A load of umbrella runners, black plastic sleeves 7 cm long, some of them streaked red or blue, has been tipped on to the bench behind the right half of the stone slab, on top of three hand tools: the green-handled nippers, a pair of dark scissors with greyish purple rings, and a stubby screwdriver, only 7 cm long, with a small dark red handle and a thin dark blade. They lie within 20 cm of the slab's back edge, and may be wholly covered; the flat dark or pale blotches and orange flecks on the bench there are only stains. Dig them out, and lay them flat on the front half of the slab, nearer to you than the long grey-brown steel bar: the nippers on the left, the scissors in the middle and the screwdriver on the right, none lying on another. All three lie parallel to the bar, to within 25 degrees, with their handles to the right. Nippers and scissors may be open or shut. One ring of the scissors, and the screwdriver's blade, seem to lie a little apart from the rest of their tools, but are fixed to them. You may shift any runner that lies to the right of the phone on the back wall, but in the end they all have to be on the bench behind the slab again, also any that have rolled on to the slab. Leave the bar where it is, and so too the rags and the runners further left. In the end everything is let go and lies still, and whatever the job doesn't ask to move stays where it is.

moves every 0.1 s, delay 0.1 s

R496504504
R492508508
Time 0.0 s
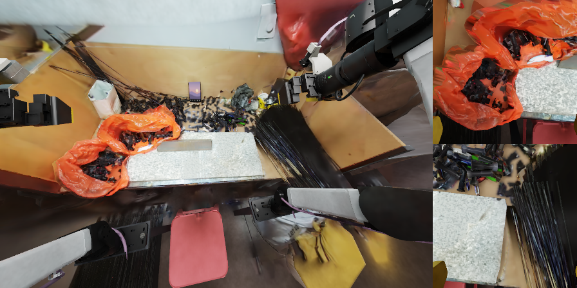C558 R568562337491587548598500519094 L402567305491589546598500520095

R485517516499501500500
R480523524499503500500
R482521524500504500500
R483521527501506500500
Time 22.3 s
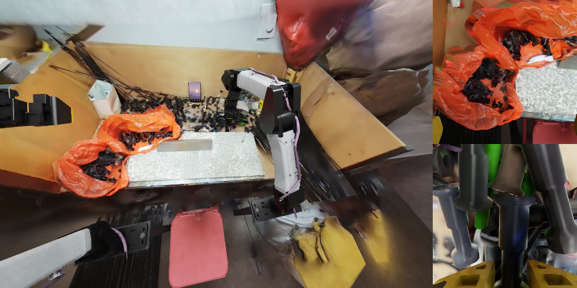C558 R529630379503599512495512401023 L402567305491589546598500520094

R493472516506496502490
R487475529510492503490
R489491524508491502490
R487504527508490501490
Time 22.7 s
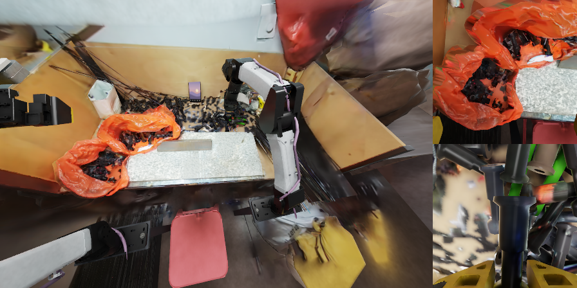C558 R526620387499597523499523403023 L402567305491589546598500520094

R485508531511488501490
R484504534513489502490
R482500541516488503490
R479497547519488503490
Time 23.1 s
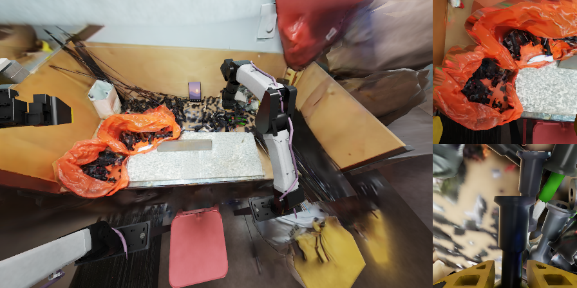C558 R524623394496596529508530405023 L402567305491589546598500520094

R480496545518489503490
R479500545519489503490
R478502546520488502490
R481501540518490502490
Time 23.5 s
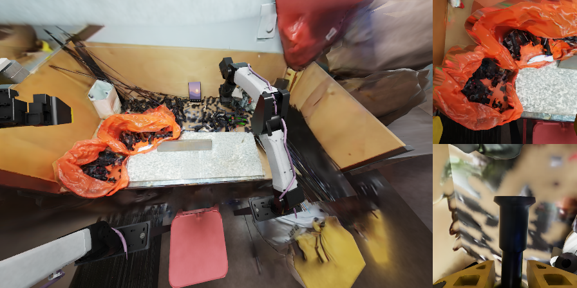C558 R519624406491590543517544412023 L402567305491589546598500520094

R483508533515492502490
R486515525511494502490
R489513519508495502490
R491521513505497501490
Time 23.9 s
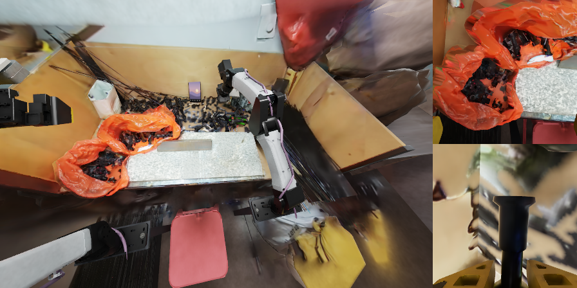C558 R517627413487585552522553418023 L402567305491589546598500520094

R493524509503498501490
R494524507
R494520507503498501490
R494517508503499501490
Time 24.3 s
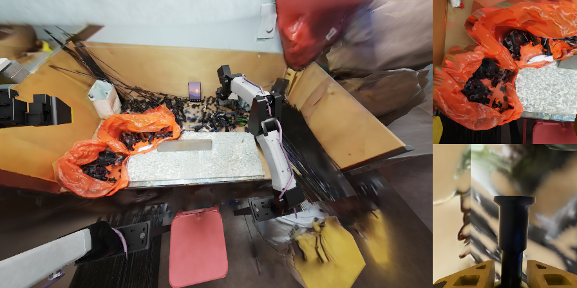C558 R517634413487585551523552418023 L402567305491589546598500520094

R494513508503499501490
R494513508502499501490
R495513506
R495512506
